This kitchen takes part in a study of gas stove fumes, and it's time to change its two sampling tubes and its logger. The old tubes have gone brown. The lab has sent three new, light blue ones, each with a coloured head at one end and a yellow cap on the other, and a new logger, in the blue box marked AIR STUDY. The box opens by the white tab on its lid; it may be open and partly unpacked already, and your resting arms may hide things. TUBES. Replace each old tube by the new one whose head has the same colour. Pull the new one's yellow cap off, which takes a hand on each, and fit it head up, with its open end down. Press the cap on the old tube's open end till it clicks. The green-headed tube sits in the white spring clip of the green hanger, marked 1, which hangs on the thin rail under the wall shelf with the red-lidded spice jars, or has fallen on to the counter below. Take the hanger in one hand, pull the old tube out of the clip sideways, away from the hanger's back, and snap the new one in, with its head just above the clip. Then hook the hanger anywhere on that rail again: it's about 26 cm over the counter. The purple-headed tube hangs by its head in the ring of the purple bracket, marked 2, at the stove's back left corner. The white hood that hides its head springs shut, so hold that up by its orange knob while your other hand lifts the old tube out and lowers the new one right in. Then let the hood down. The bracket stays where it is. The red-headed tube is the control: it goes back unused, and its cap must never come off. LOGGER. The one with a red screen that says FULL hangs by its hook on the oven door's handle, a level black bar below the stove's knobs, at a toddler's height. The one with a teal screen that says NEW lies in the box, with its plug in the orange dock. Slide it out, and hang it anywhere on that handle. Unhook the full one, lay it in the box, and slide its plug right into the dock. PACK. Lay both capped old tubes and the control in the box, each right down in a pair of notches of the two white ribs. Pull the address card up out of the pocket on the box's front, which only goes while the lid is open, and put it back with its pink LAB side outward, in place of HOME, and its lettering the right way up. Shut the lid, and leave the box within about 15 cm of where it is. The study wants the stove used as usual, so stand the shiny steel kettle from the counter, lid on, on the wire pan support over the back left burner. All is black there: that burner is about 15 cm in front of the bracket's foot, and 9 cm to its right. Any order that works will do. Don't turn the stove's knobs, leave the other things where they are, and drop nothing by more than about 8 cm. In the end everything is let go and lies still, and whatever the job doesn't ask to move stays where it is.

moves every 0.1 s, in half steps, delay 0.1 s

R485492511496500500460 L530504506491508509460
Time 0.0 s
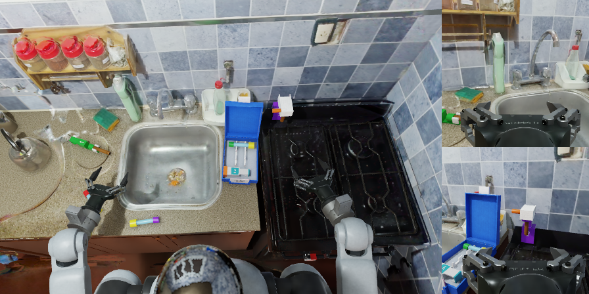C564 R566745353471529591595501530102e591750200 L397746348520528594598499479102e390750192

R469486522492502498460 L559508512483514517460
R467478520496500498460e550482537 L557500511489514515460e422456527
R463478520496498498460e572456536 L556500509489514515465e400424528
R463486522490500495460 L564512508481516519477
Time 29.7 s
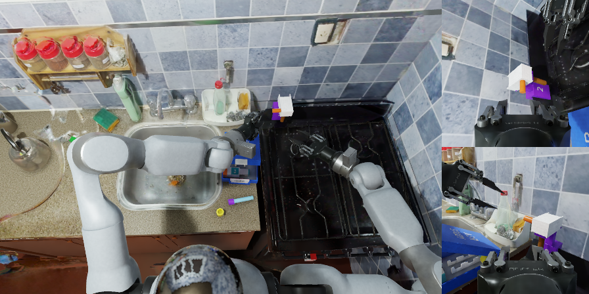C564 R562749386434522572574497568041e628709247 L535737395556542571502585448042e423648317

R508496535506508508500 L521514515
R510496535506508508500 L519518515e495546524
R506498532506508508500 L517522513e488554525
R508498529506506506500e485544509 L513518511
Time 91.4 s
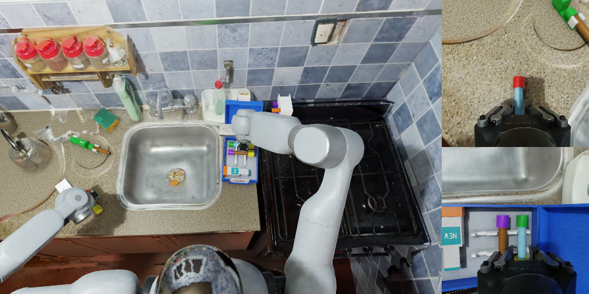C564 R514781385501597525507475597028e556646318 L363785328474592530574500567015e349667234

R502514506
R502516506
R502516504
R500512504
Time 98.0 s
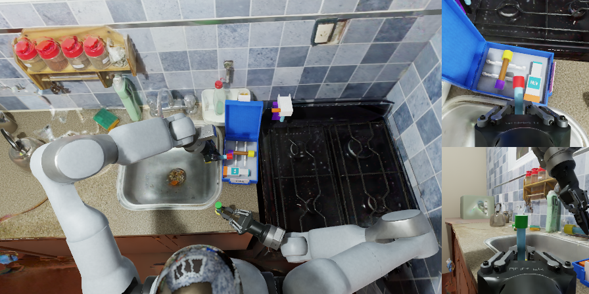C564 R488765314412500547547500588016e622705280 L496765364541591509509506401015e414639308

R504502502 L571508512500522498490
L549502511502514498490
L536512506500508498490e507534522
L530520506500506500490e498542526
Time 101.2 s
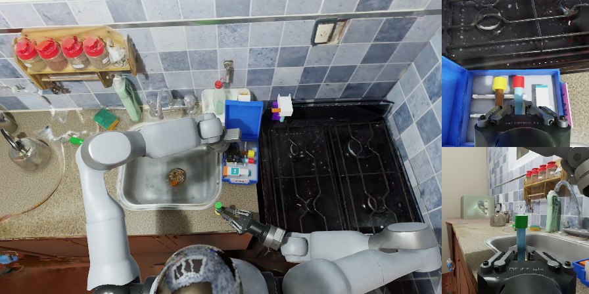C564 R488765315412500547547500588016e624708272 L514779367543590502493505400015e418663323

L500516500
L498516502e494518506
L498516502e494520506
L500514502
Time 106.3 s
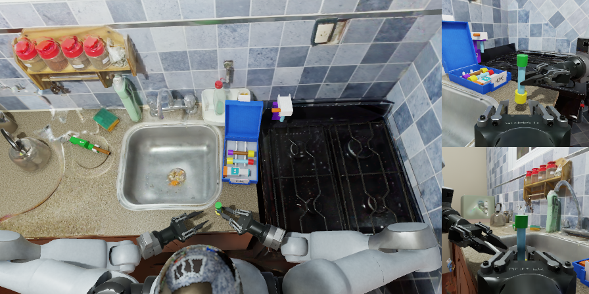C564 R488765315412500547547500588016e624708272 L480771309582526551552500415037e349689267

L512510499500500498500
L512510501500500496500
L510510501
L504508500
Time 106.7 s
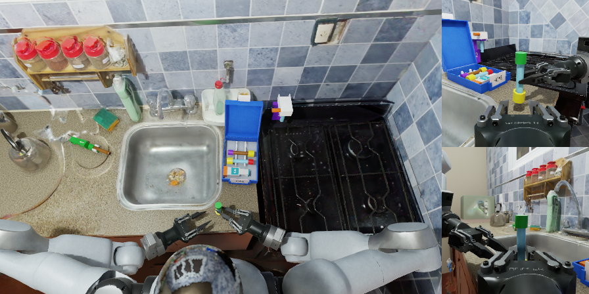C564 R488765315412500547547500588016e624708272 L482773309583525551553499415037e351691272

hold
hold
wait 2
L517502509502498500500
L529502518
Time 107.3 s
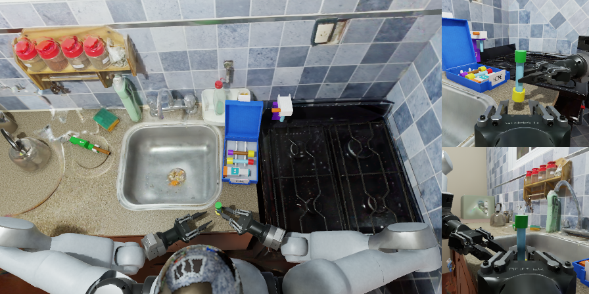C564 R488765315412500547547500588016e624708272 L483773310582524552554499416037e353692276

L533502514
L523506513e531506556
L514504507e523498543
L510504505
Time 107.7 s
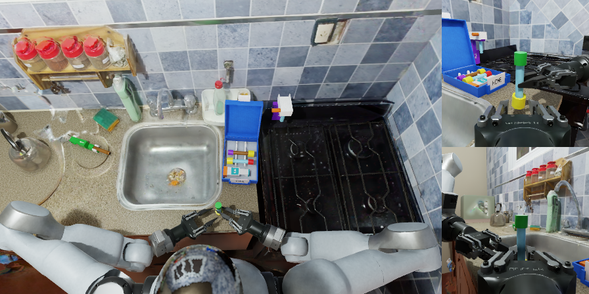C564 R488765315412500547547500588016e624708272 L489773312582524551553500415037e358694286

L509506509
L511504509
L511506509502500502500
L511506509e524500534
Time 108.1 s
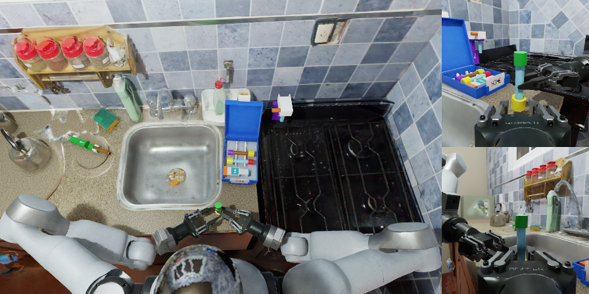C564 R488765315412500547547500588016e624708272 L491774314582524552553500415037e361695291

L512506507e526498536
L506504504
hold
hold
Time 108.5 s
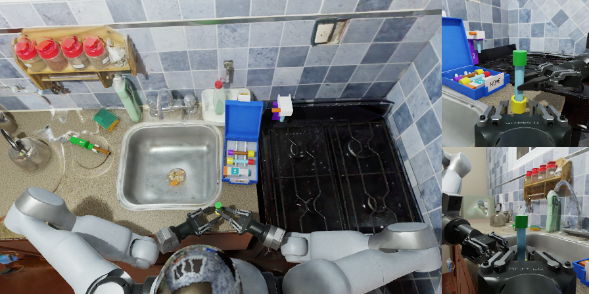C564 R488765315412500547547500588016e624708272 L493775315582524552553501415037e363695295

hold
hold
L500500500500500500462
L500500500500500500462
L498500502500500500473
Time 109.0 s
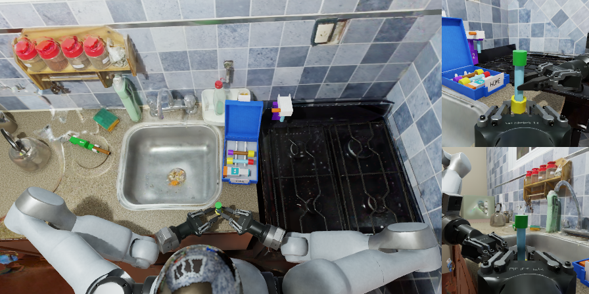C564 R488765315412500547547500588016e624708272 L493775315582524551553501415028e364695295

L498500502500500500473
L500500500500498500473
L500506500
L500514500
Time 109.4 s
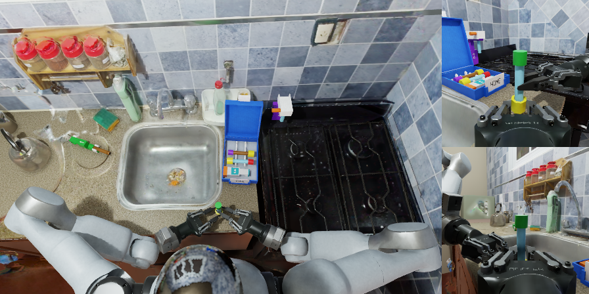C564 R488765315412500547547500588016e624708272 L493775315582524552554500416028e364695295

L500516500
L498518500
R498494500 L496520502e515502519
R498494500 L496518502e517500519
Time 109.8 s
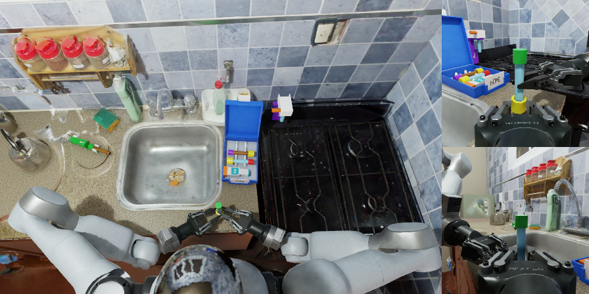C564 R488766315412500547547500588016e624708272 L493777315582524552554500416028e365697297

L498516500
L502514498
L502512496
L502510498
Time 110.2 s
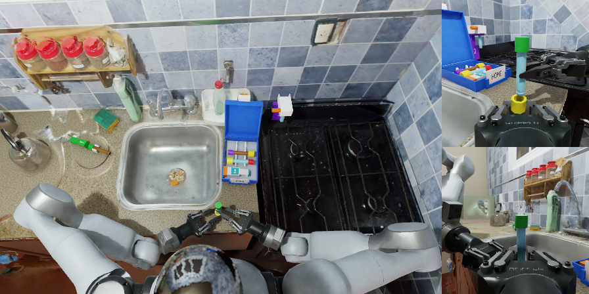C564 R488765315412500547547500588016e624708272 L492781315582524552554501416028e368699299

L504512498
L504510498e515504517
L502510498e515502517
L500514496
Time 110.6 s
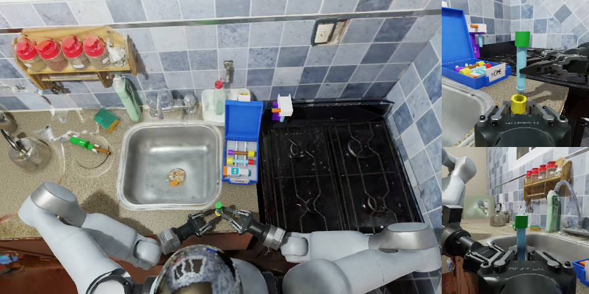C564 R488765315412500547547500588016e624708272 L493782316582523552554500416028e369700301

L500516496
L498516496
L498514494
L498514494
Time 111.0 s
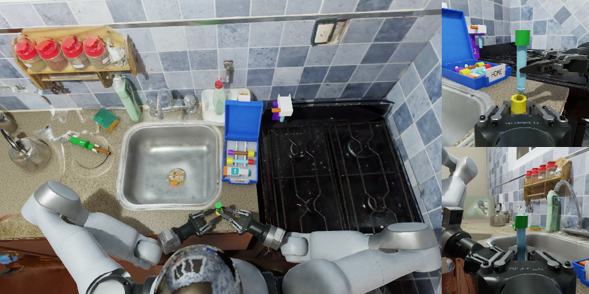C564 R488765315412500547547500588016e624708272 L493782316582522553554500416027e370701302

L498512494
L496512494
L496512494
L496512494
L498512494
L498506496500500502522
L500500500500500500522
L500500500500500500519
L500498500500500498505
R506502502498496492490 L477486485
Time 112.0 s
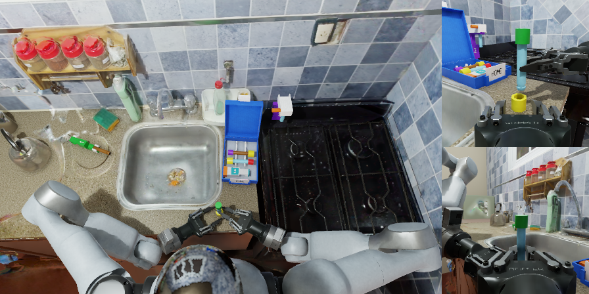C564 R488765315412500547547500588016e625706271 L493783316582523553554501416048e368699300

R510502507497492482490 L456474469
R513498511497492476490 L446468459
R508492506499496486490e512480463 L470476474
R508492506501496488490e510484463 L483462483
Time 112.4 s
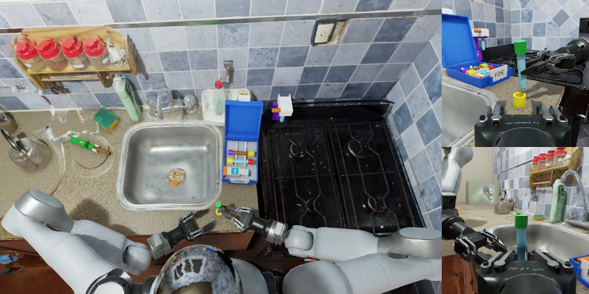C564 R490766316411513543543496590016e627701265 L483779311581523553555501416048e360693290

R510502505497494482490 L483440485
R513496511497492478490 L479430483e441444386
R508492506501494486490 L489452487e450472397
R509492509501496486490 L474460504494490498500
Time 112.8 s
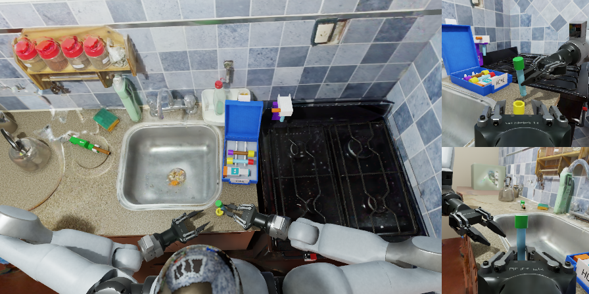C564 R492767317411527537537492593016e629697258 L478767309581523554555500417048e353682275

R512502505497492478490 L453462515488484497500
R511492513499492478490 L453460515488484497500e497424454
R511492513499492478490 L451476521486482497500e507432478
R513494511498490474490 L444492531484480497500
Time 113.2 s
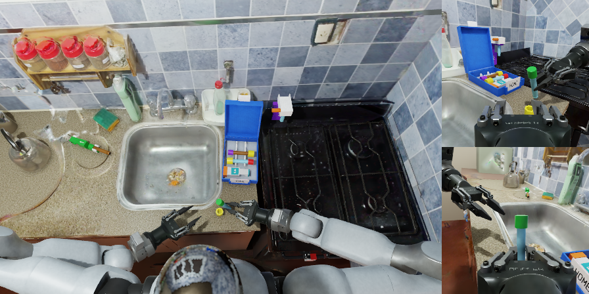C564 R495768318415541532530489595016e629695256 L469762313574527561565492424048e351673266

R511494511499492478490 L452500527486482497500
R509492513499492480490 L452500527486482497500e507460482
R511498509497490476490 L446500531482480497500e508456472
R507494510499490478490 L454496529486482497500
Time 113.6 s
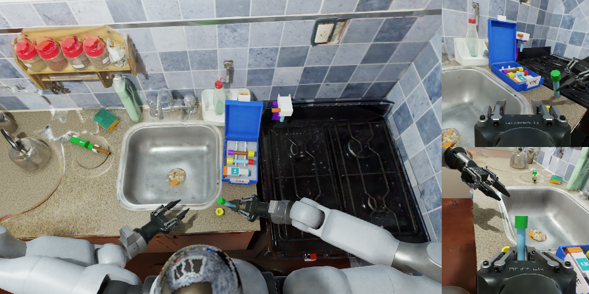C564 R498768319422557525522487597016e629694257 L457763320565533568575482437048e354663265

R508494508499490478490 L454496527488482497500
R511496509498490474490 L448500531484480497500e511458477
R509496511499490478490 L454500527486482499500e504468460
R507496512499490478490 L452496529486482497500
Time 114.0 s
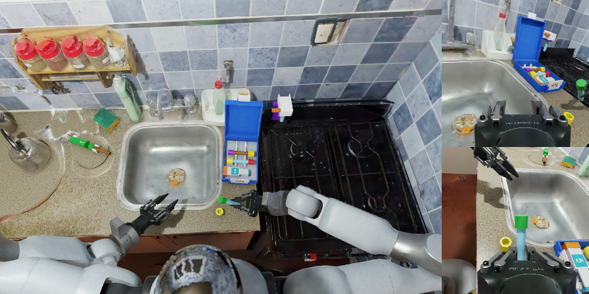C564 R500767320431570519513486598016e628693264 L446763327555540573583475451048e357654262

R513500513498490474490 L448498533484480497500
R509496513499490478490 L452500531486482499500e501480452
R509498515499492478490 L452500529486482497500e492492437
R513500513498490474490 L444498535484478495500
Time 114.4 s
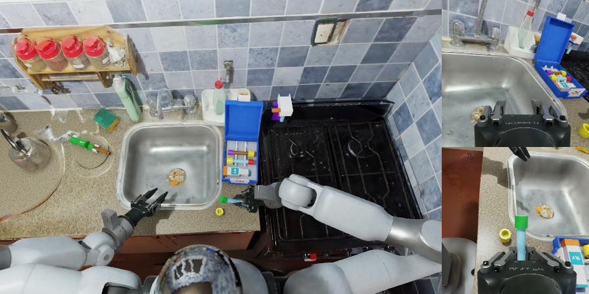C564 R503768322444581513504487599016e625689274 L435764333545547576589467468048e358649255

R509498513499490478490 L450498531488482499500
R511498517499492478490 L452498533488484499500e502492466
R517502513498492472490e442372569 L446500537484480497500e500494464
R519502517500490474490 L450496535488482497500
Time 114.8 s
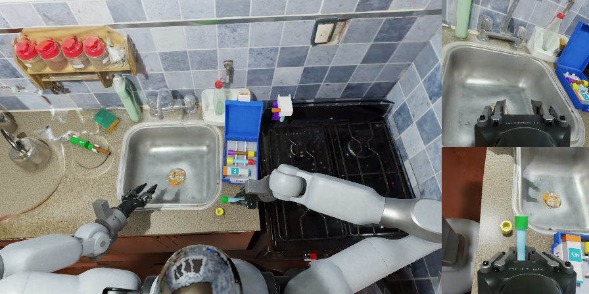C564 R506768323459591507494490599016e616673287 L422764341533557576592463488048e359646247

R519502517500490474490 L452496533488482499500
R519502515498492472490e421394547 L444498537484478499500
R517500515500492474490e423404539 L450496535488482499500
R519502517500490474490 L450496537488482499500
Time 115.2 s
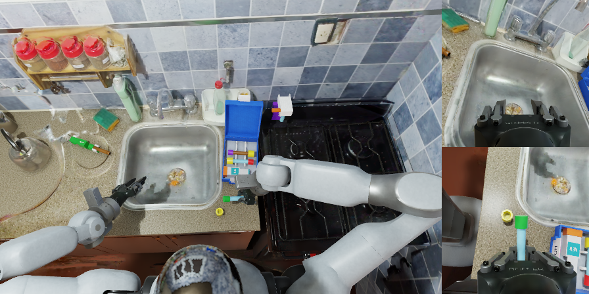C564 R508768325474596504488493599016e604657295 L413765347524563574592461503048e359645245

R519504513496490472490 L444500537484480497500
R515502515497492476490e414428527 L450494537488482497500
R513524515499494482490 L446496537488482499500
R513546513499494484490 L444498539484480497500
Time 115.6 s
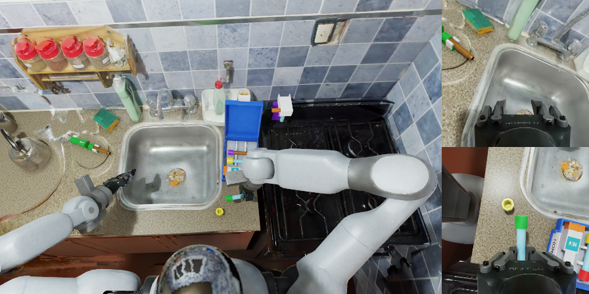C564 R511770326489599500481498598016e589645302 L402765353515571569590461521048e359646244

R510550507499496486490e434486538 L448498537486482499500
R504554504500498492490e440490532 L448500537488480499500e482532505
R504562504 L444502539484478497500e474546504
R504558500 L450498537486482497500
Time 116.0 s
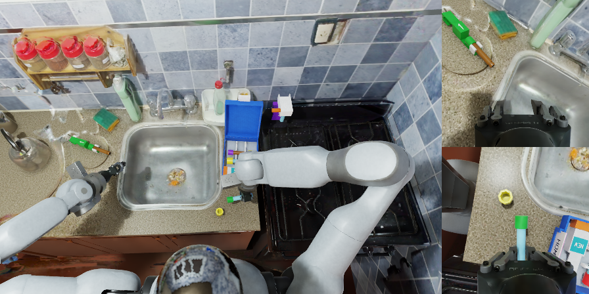C564 R512782327495600500479499598016e578643308 L389766360505580560583463541048e355652246

R502532498e465492514 L445494541488480499500
R502510502e456470499 L440502536484478497500e475560517
R506500506 L446498537488482497500e469572510
R504500504 L446498539488480497500
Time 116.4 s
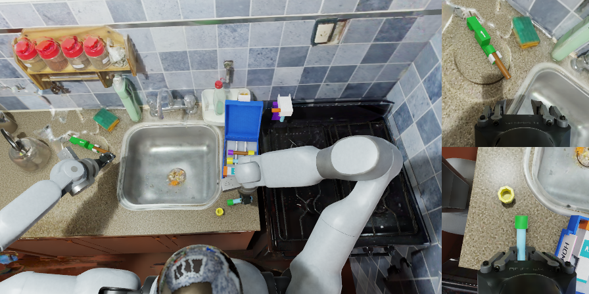C564 R512784327495600499479500598016e573642310 L379766366499585553577466555048e352660250

Re460472496 L441498541484478497500
Re452466493 L444498537486480499500e488552535
R506500506 L442498537486480499500e478594529
L440502538484476497500
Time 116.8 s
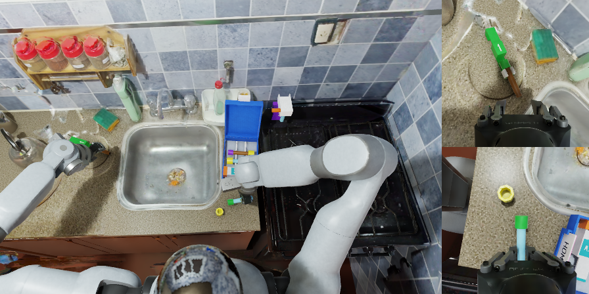C564 R513785327496600500479499598016e568638309 L368767373493591541566474570048e350673257

Re470480494 L442498539488478497500
Re466476494 L438500538486476495500e501586552
R504500504 L431504540482474495500e510586567
L438502538484476495500e516566567
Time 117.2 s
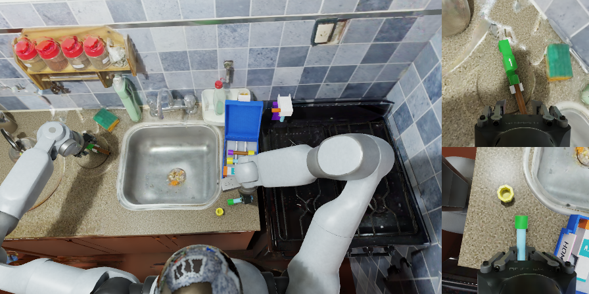C564 R513785327496600500479499598016e566637309 L358766379489594532557480580048e349686266

L438506538484474495500e525556578
L438506534484474495500
L448504531486480497500
Re486492497 L463502520492486498500
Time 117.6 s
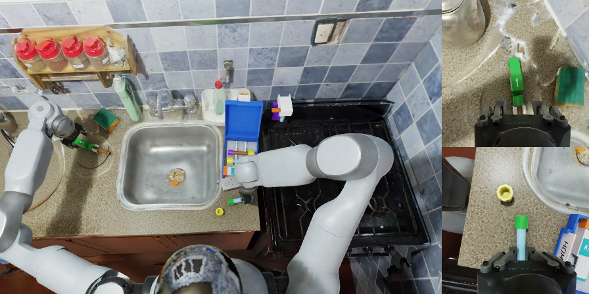C564 R513785327495600500479499598016e565636308 L347767386488597519543488589048e354694279

Re486492497 L473514510494490498500
L479520509496492500500
L485522509496494500500
L488518507496496500500
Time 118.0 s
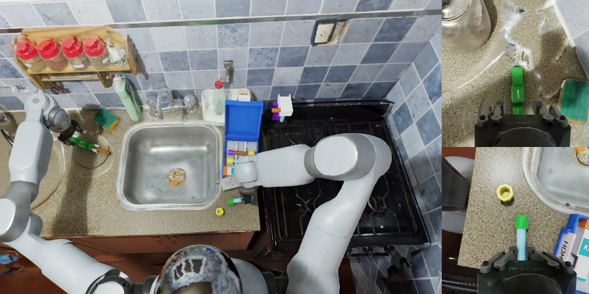C564 R513785327495600500479499598016e564636308 L343770388488598515537491592048e357696286

L488516505496496500500
L490516503
L490514503498496500500
L492516504
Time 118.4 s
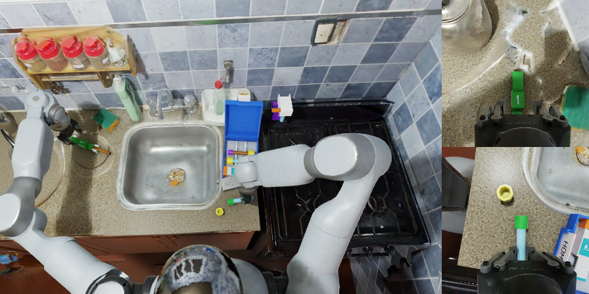C564 R513785327495600500479499598016e564636308 L341772389487598513535492593048e359696288

L494514504496498500500
L496510502
L498504502
hold
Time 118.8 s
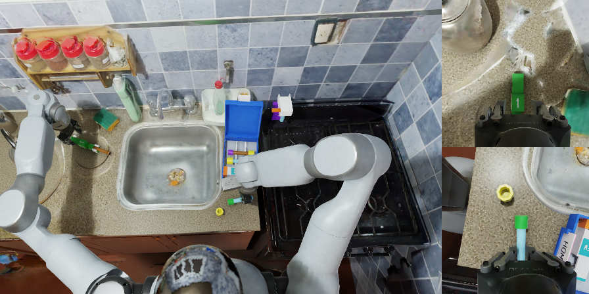C564 R513785327495600500479499598016e564635308 L340774390487599512534493594048e360697290

hold
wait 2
L506520498
L508534498
L506538496
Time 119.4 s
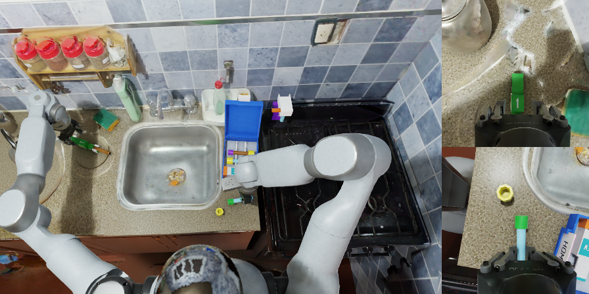C564 R513785327495600500479499598016e564635308 L341777389488599511534493594048e360698290

L502528498
L502514500
L500514500
L500514502
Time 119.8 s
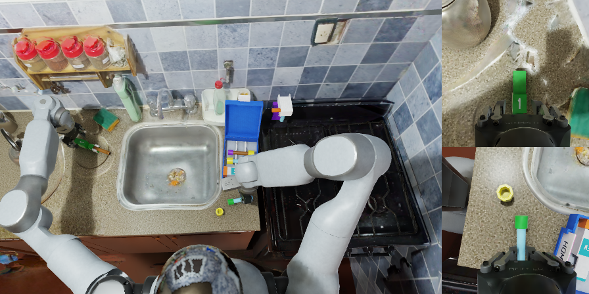C564 R513785327495600500479499598016e564635308 L342781389488599512534493594048e361699290

L498518500
L496516502
L496516502
L496516502
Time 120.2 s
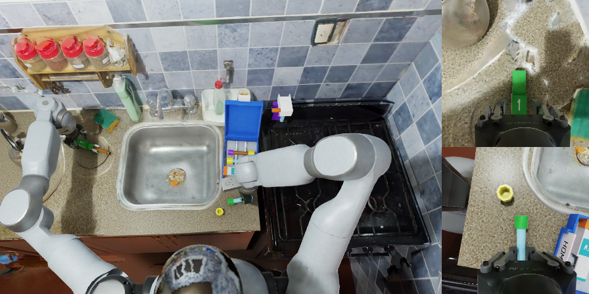C564 R513785327495600500479499598016e564635308 L341784390488599511534493594048e361700291

L496512500
L498506498
hold
hold
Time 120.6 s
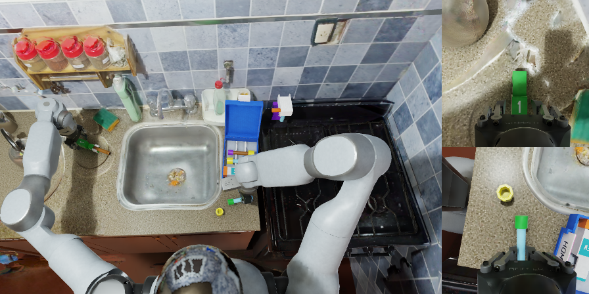C564 R513785327495600500479499598016e564635308 L341785390488599511534494594048e361700291

R500500500500500500521 L500500500502500500460
R500500500500500500521 L500500500502500500460
R500500500500500500517 L498500500500500500463
R500500500500500500505 L500500502500500500475
